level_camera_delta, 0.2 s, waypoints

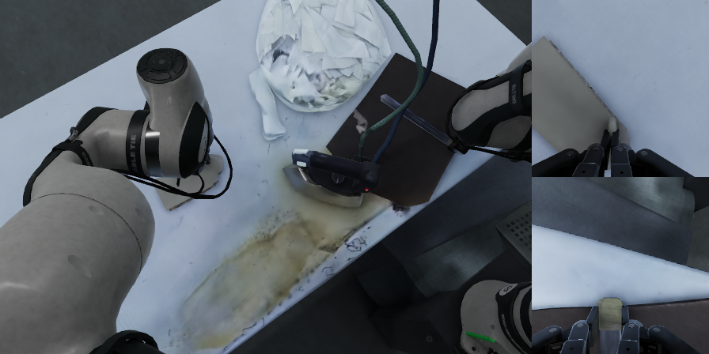R 436 797 356, 0 100 0, -64 0 -77, 27. L -137 792 315, 1 100 0, 18 0 98, 6. Camera 813, 0 95 33, 100 0 0

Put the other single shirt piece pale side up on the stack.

R500500500500500500473 L500499500499500501494
